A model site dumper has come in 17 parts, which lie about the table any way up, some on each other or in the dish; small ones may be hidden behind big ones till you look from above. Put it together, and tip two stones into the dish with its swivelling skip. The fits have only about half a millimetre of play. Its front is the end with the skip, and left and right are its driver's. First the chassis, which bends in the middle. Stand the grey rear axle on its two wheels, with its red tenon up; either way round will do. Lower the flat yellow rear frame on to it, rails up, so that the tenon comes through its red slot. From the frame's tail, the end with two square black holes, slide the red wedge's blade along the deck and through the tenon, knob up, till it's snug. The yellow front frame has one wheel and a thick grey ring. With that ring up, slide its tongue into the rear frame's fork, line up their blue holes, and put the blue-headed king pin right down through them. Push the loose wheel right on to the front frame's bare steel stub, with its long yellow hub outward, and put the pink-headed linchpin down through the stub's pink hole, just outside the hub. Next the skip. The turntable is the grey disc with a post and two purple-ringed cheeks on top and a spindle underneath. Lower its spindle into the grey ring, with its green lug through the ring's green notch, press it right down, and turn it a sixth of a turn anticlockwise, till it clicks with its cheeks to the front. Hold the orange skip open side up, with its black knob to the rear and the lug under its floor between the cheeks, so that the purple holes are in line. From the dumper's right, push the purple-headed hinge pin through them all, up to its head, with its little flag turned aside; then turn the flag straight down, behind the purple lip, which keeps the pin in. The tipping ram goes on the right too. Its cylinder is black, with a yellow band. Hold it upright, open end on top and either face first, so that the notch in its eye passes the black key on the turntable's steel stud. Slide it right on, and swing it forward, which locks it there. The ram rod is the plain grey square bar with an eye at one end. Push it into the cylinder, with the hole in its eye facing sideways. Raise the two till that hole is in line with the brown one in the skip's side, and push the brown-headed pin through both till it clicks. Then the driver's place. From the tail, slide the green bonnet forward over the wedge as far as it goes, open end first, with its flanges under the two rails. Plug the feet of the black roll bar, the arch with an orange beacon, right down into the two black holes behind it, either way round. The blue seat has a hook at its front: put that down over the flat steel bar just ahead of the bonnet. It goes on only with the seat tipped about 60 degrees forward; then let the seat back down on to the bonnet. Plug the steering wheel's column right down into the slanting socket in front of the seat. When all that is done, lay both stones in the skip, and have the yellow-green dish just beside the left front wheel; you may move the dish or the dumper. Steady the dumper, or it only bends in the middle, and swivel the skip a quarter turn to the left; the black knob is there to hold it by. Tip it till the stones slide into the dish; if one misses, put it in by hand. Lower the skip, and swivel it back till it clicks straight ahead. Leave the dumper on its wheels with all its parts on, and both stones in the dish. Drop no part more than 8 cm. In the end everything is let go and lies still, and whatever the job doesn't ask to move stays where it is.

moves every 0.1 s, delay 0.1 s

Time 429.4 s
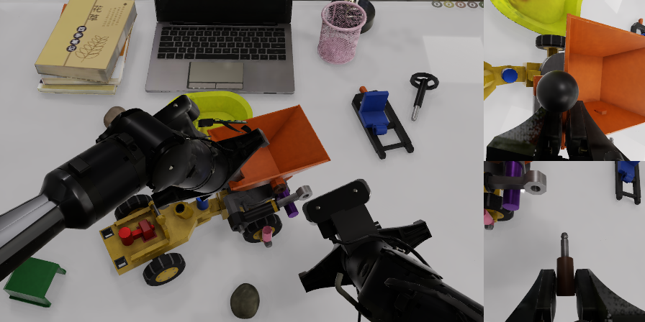C555 R537653322502580560591473532015 L497644341534585540584454528003

R484500510511495502490
R483501508510493502490
R483501507509493502490
R486502506506493501490
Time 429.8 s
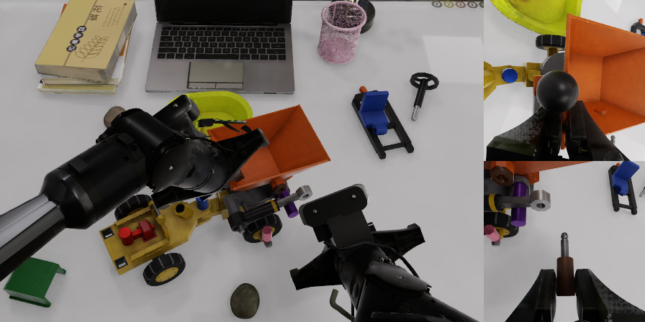C555 R534652324499573568593475528015 L497644341534585540584454528003

R486502505505493501490
R486503504505492500490
R488503503505493499490
R489503503504493499490
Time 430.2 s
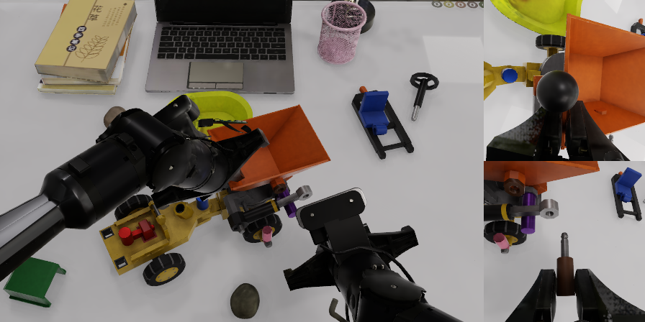C555 R531651324495570571594478528015 L497644341534585540584454528003

R490503503503493498490
R491504503503493498490
R492504503502494497490
R493504503502494496490
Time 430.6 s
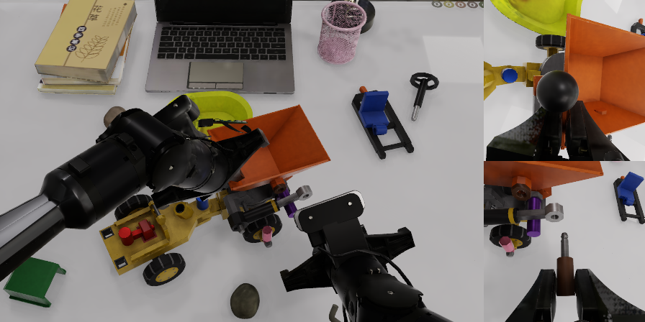C555 R530651324493568573594480528015 L497644341534585540584454528003

R494504503502494496490
R494504503502494496490
R495504503501494496490
R495504502501495496490
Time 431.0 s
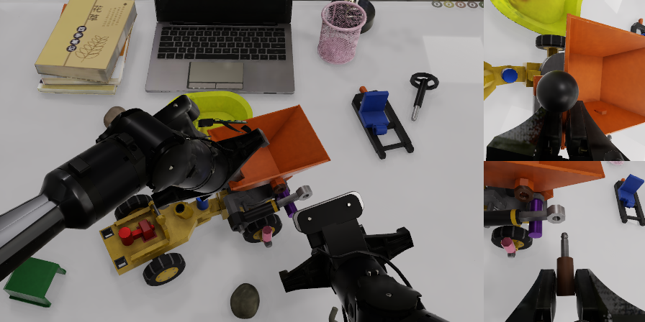C555 R529651324492567573593479529015 L497644341534585540584454528003

R497504502500497497490
R499503501500498497490
R500502501
hold
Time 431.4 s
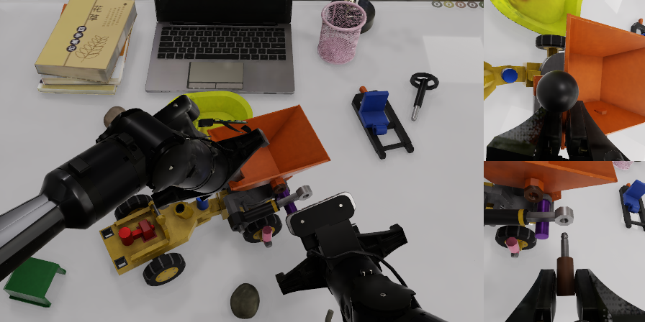C555 R528652325491567573592477533015 L497644341534585540584454528003

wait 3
R500500502
R499500503
R498500506
R497498508
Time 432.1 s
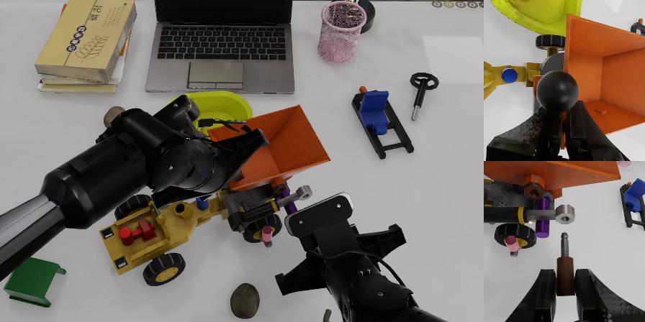C555 R528653325491568573591476533015 L497644341534585540584454528003

R497497509
R498496509
R499496508
R499496507
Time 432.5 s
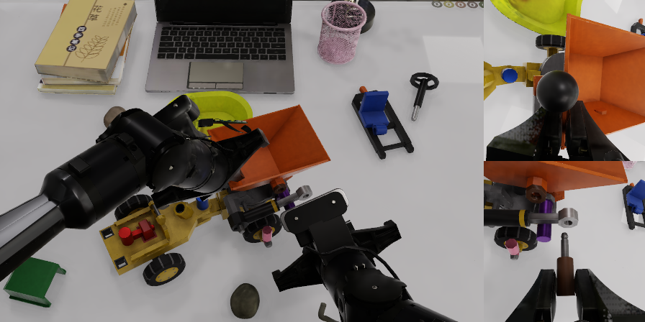C555 R527653326491568573591476534015 L497644341534585540584454528003

R500496506500500501490
R500495505
R500495504
R500496503
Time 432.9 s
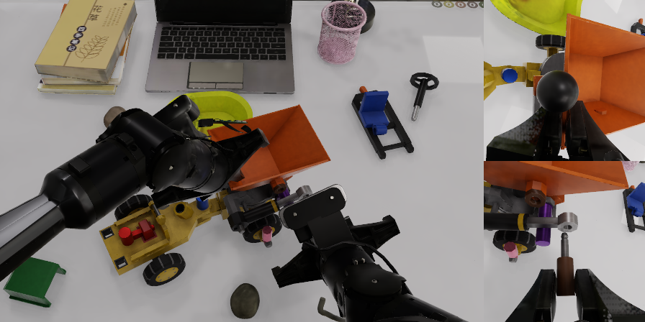C555 R527653328491568572590475535015 L497644341534585540584454528003

R500497502
R500497502
R500497502
R500498501
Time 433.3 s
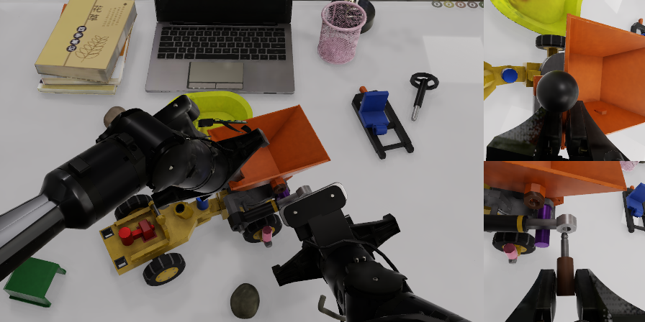C555 R527653328491568572591476534015 L497644341534585540584454528003

hold
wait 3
R500499501501500500490
hold
hold
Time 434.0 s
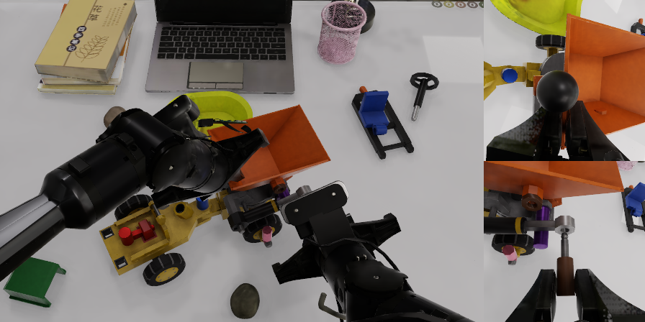C555 R527653328491568573591476534015 L497644341534585540584454528003

hold
hold
hold
hold
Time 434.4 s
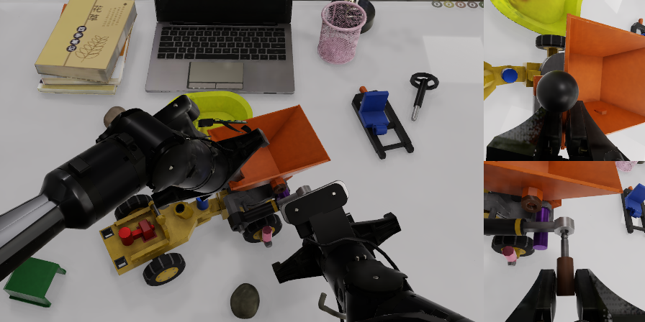C555 R527652328491568573591476533015 L497644341534585540584454528003

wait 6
R500500500
R499500501
R499500503
R498500505
R498500507
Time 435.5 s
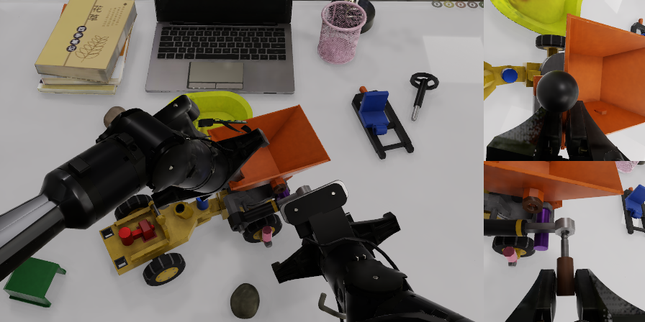C555 R527652329491568573591476534015 L497644341534585540584454528003

R498500508
R498500507
R498500506
R498500505
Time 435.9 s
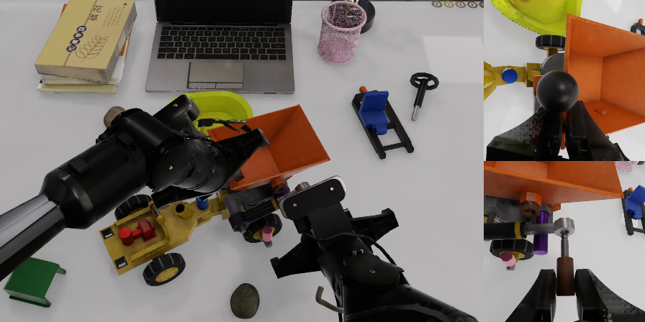C555 R527652330491568573591476533015 L497644341534585540584453528003

R498500504
R499500504
R499500504
R499500503
hold
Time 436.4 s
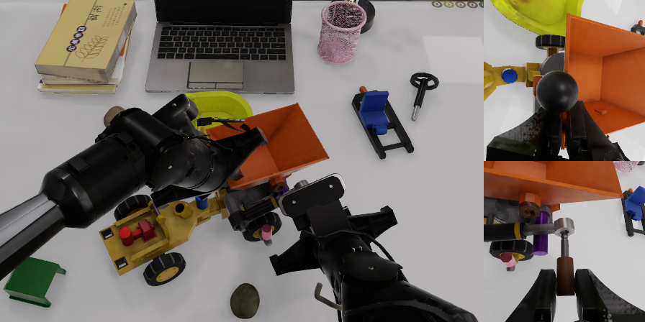C555 R526652331491568573591476533015 L497644342534585540584453529003

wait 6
R500500498
R501500495
R502500493
R503500490
R504500489
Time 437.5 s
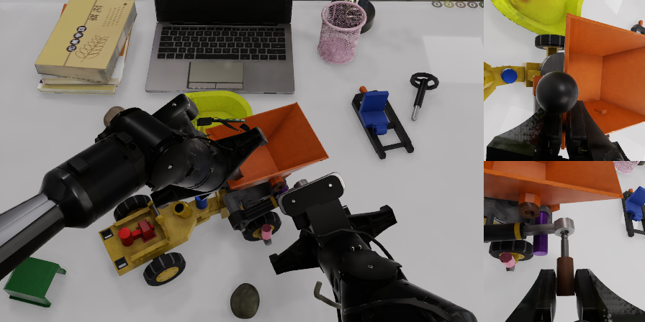C555 R526653331491568573591476533015 L497644342534585540584453528003

R504500488
R504499488
R504499490
R504499493
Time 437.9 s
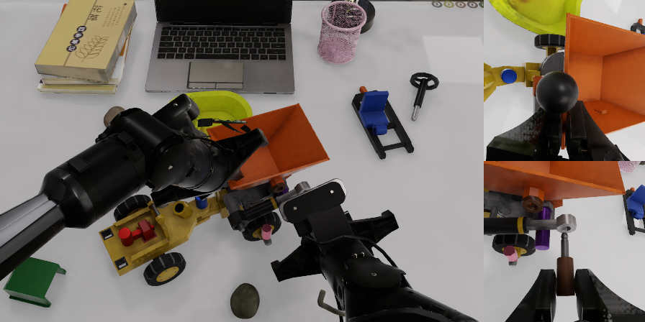C555 R527653329490568573591476534015 L497644342534585540584454527003

R504499494
R504499495
R504499495
R504499495
R503500496
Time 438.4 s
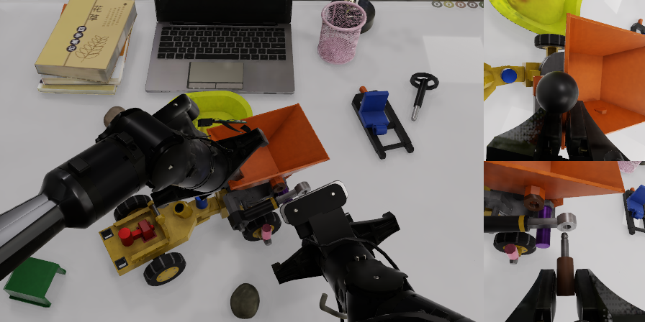C555 R527653328490568573591476535015 L497644342534585540584454528003

R503501497
R502501498
hold
hold
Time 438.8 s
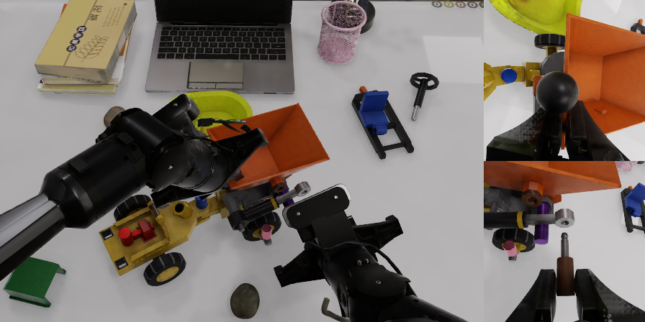C555 R528653327491568573591476534015 L497644342534585540584453528003

hold
R500501501
R500502502
R499503502501500500490
R499504502
R499504502
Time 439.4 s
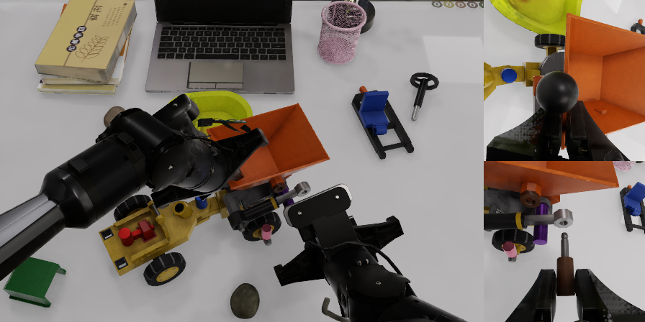C555 R528652328491567574592477533015 L497644342534585540584453528003

R499504502
R498504501
R498504501
R498504501
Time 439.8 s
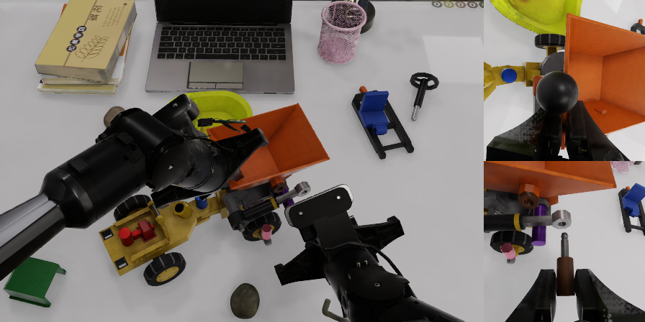C555 R528652328491566574592477532015 L497644342534585540584453528003

R497504501
R498503501
hold
hold
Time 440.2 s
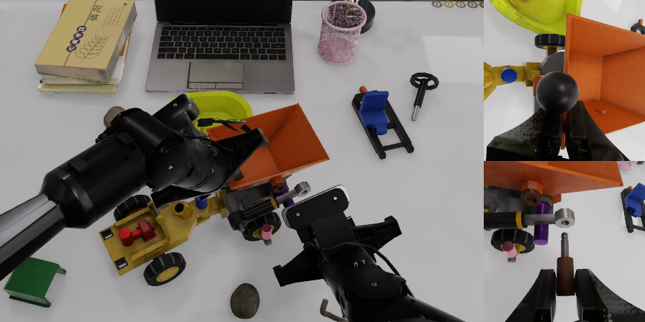C555 R527653328491567574591476534015 L497644342534585540584453528003

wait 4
R501501501
R501501502
R501500502
hold
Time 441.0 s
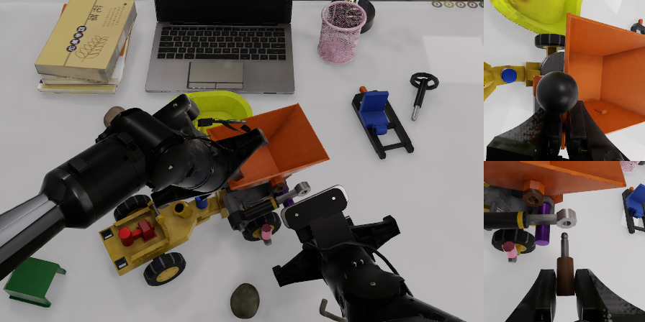C555 R527654328490567574591476534015 L497644342534585540584454528003

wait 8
R499500501
R499500503
R498500505
R498499506
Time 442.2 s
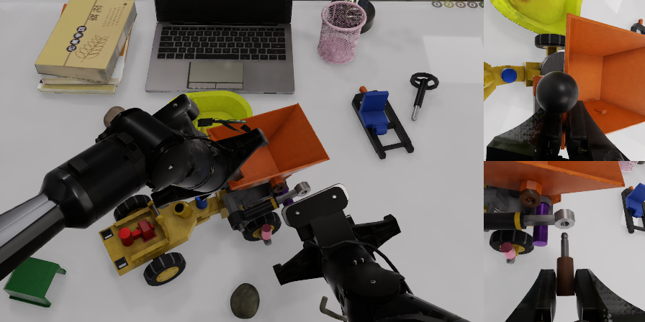C555 R527654329491567574591476534015 L497644342534585540584454528003

R498499506
R498499505
R498500505
R498500504
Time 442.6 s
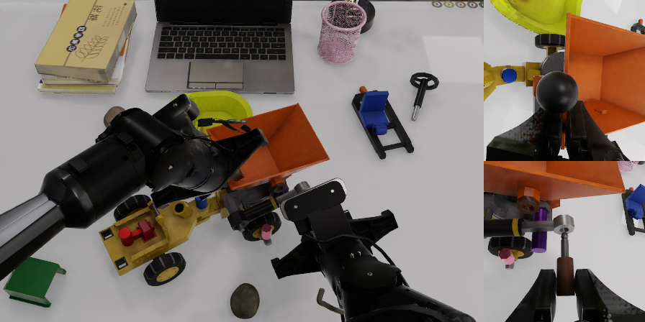C555 R527654331491567573591477533015 L497644342534585540584454528003

R498499504
R497498503
R497497503
R497497502
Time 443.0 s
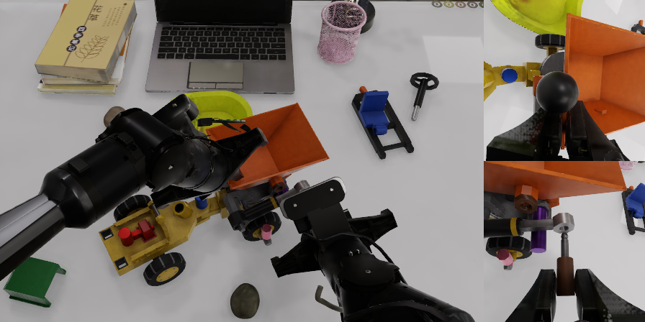C555 R527654331491568573591476533015 L497644342534585540584453529003

R497497502
R497497502
R498498502
R498498502
R498498501
R499498501
R499498501
R499498501
R499498501
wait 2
R499498500501499500490
R499497500
R499496499501498500490
R499496499
R498496499501498501490
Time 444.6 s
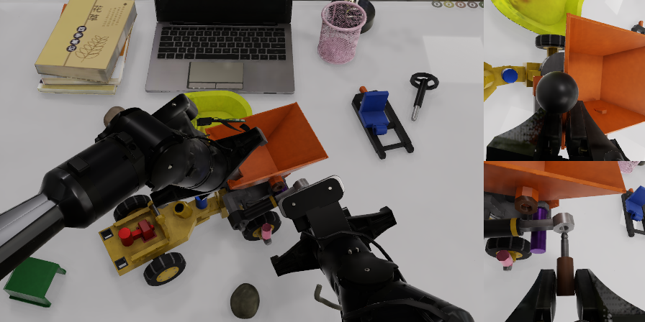C555 R527654332491567573591475534015 L497644342533585540584453529003

R498496498
R498496498
R498496498
R498496498
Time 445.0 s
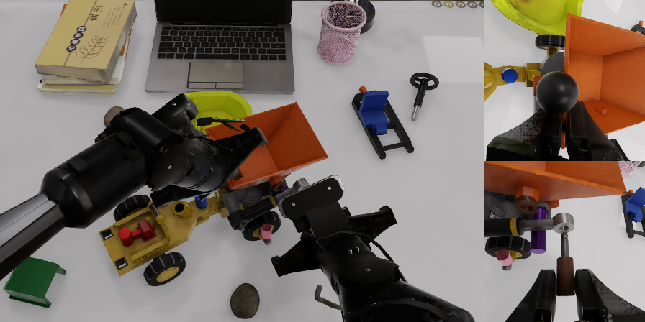C555 R527654332491567574590474534015 L497644342533585540584454529003

R499497498
R499499499
hold
hold
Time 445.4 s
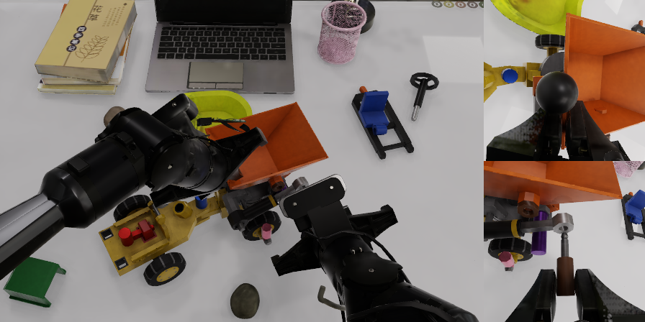C555 R527653332490566574591476534015 L497644342533585540584454528003

hold
R500501498
R500501498
R500501497
R501501496
R502501497
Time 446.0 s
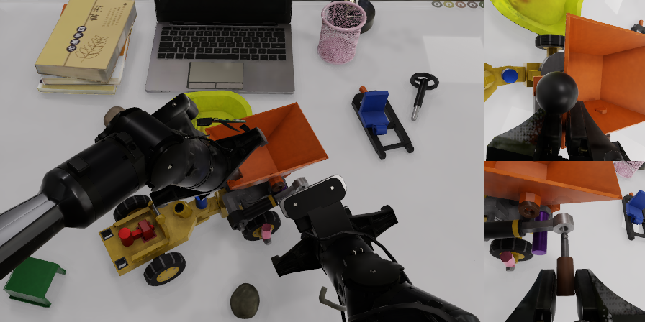C555 R526653331489566574591476535015 L497644342533585540584454528003

R503501497
R503501498
R503501498
R503502498
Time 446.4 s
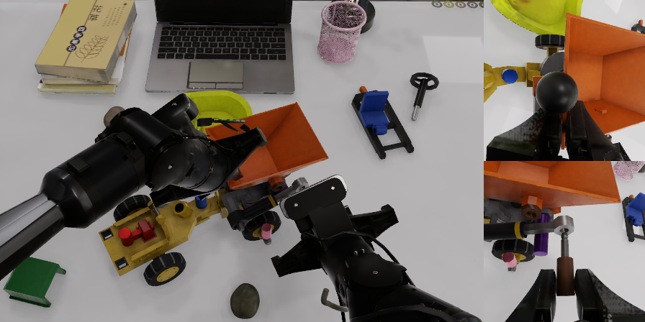C555 R526652331488566575590476536015 L497644342533585540584454528003

R503502498
R503502498
R503502498
R503502499
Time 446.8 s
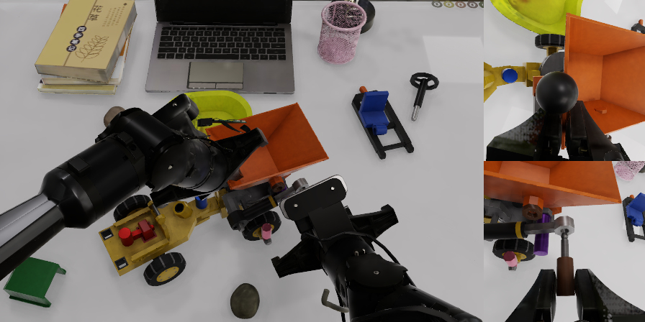C555 R526652331488566574590476536015 L497644342534585540584454528003

R503502499
R503501500
R503501500
R503501500
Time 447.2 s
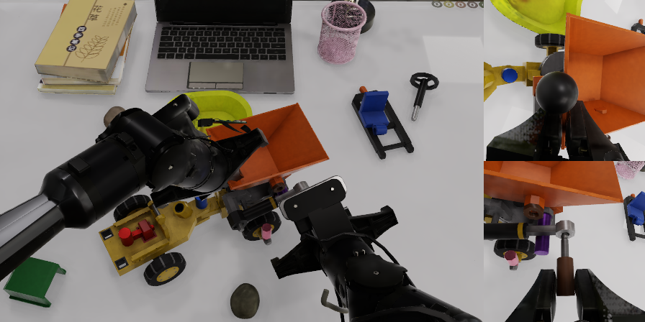C555 R526652330488566574590476536015 L497644341534585540584454528003

R502501500
hold
hold
hold
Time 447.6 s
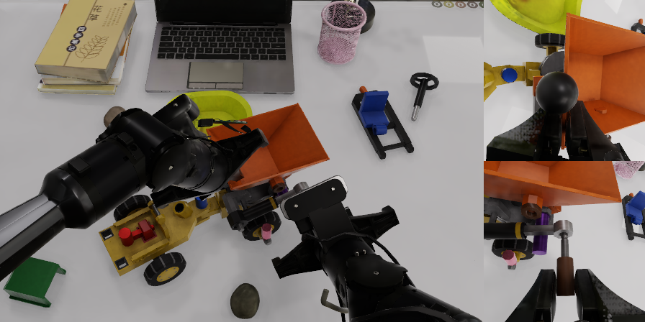C555 R527652331489566574590476535015 L497644341534585540584454528003

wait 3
R500502499
R499502499501501500490
R499502499
R500503499
R501504500
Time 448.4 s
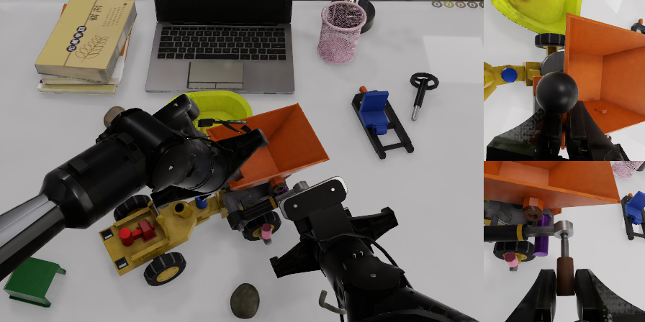C555 R526651330489565575591477534015 L497644341534585540584454528003

R500504500
R500504502
R500504503
R499503504
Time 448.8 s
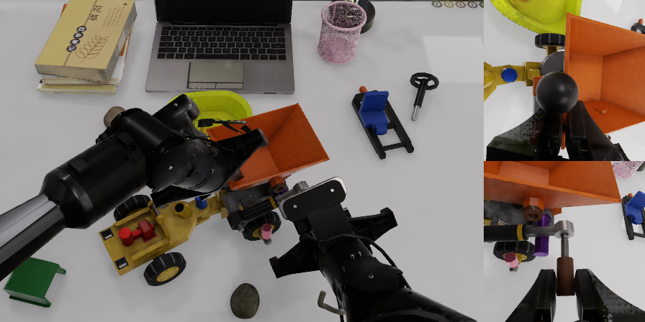C555 R526652330489565575591477534015 L497644341534585540584454528003

R498501505
R498500506
R498500507
R497500506
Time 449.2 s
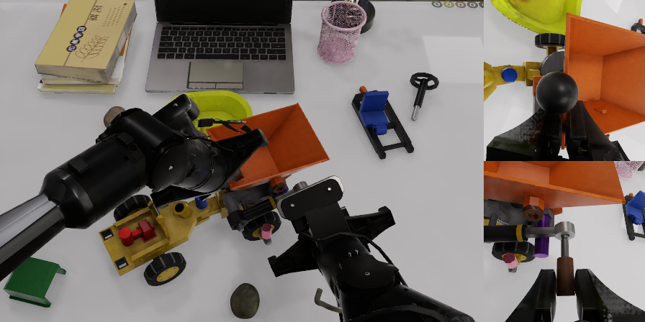C555 R526652331490566575591476534015 L497644341534585540584454528003

R498500505
R498500504
R499500503
R499500503
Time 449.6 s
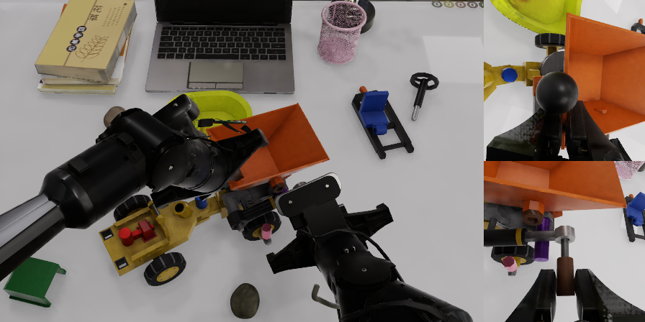C555 R525652332490566575591476534015 L497644341534585540584454528003

R499500502
R499500502
R499500502
hold
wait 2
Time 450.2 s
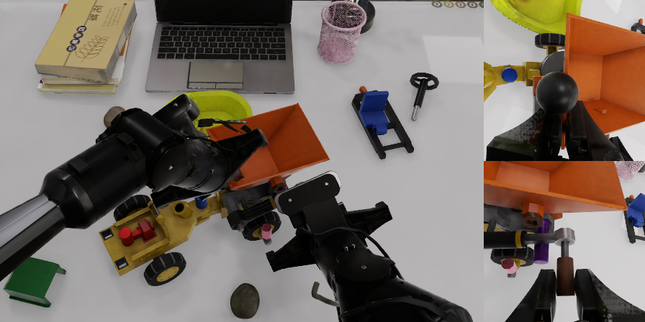C555 R525652333489566575591476534015 L497644341534585540584454528003

hold
R500499499
R499498499
R499496498
R499494496
R499493494
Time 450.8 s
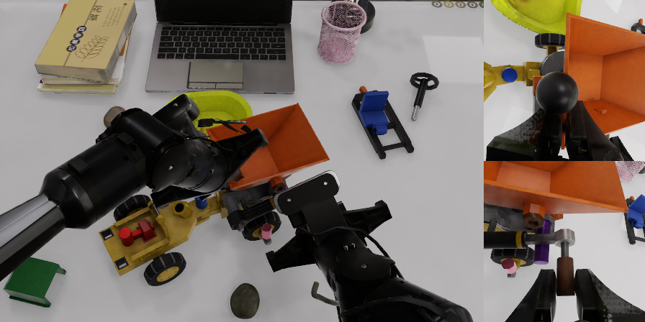C555 R525652333489566575590475535015 L497644341534585540584454528003

R500491493
R500491494
R501492495
R501493497
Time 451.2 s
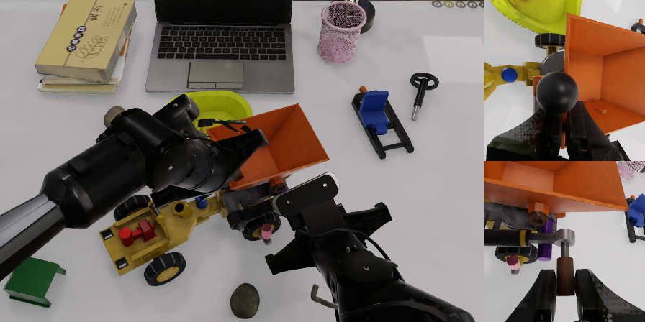C555 R525651331489566574590475535015 L497644341534585540584454528003

R501494498
R501495498
R501495498
R501495499
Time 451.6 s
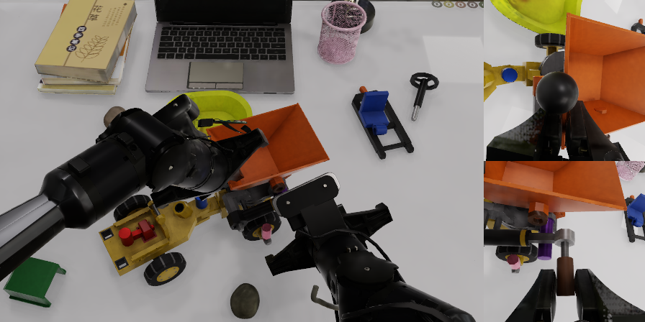C555 R525651331489566574590475535015 L497644341534585540584454528003

R501496499
R501498499
hold
hold
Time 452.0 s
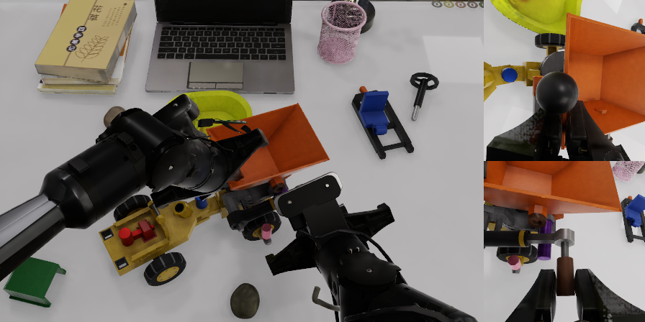C555 R525650331489566575591476534015 L497644341534585540584454528003

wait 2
R499500500
R498500500
R495499499
R493499498
R491499497
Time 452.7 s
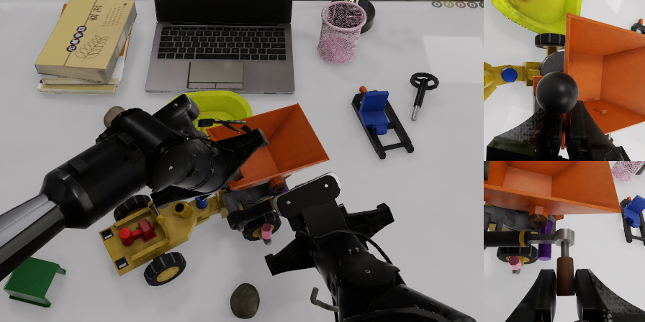C555 R524649330490565575591475534015 L497644341534585540584454528003

R490499497
R490500498
R490501498
R493503499
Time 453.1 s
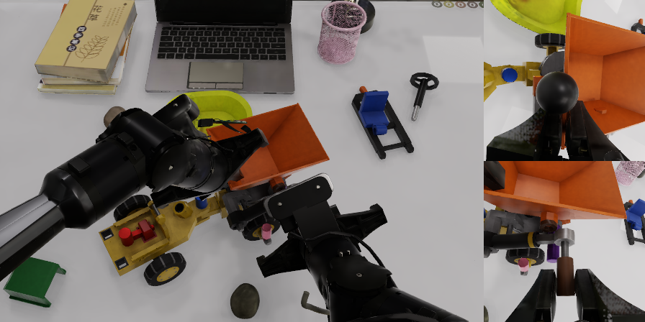C555 R521648329489565575591475534015 L497644341534585540584454528003

R493503498
R492503498
R493503499
R494503499
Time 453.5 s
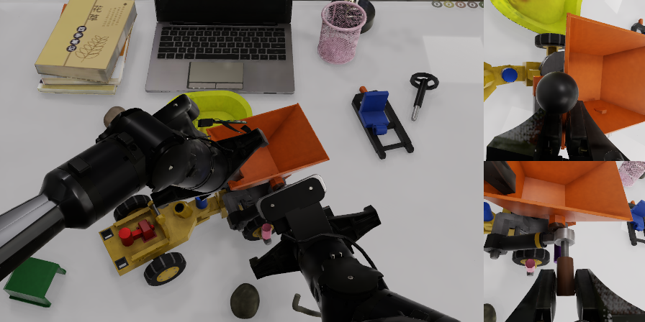C555 R519647329489565575591476534015 L497644341534585540584454528003

R495504499
R496504500
R497504500
R498504501
